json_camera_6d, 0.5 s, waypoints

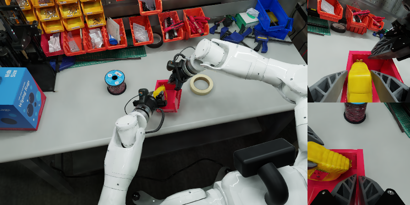R 74 -90 1177, -49 30 82, 19 -88 43, 2. L 16 -40 1138, 37 -50 78, 91 0 -42, 38. Camera 1072, -1 -52 -85
{"right": {"position": [0.074, -0.090, 1.177], "rotation": [-0.852, -0.367, -0.372, 0.190, -0.881, 0.434], "gripper": 0.002}, "left": {"position": [0.016, -0.040, 1.138], "rotation": [-0.211, -0.865, -0.456, 0.906, 0.001, -0.422], "gripper": 0.038}}

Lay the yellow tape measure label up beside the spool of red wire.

{"right": {"position": [0.078, -0.092, 1.179], "rotation": [-0.854, -0.370, -0.366, 0.197, -0.881, 0.431], "gripper": 0.000}, "left": {"position": [-0.014, -0.084, 1.077], "rotation": [-0.093, -0.857, -0.507, 0.938, 0.096, -0.334], "gripper": 0.000}}
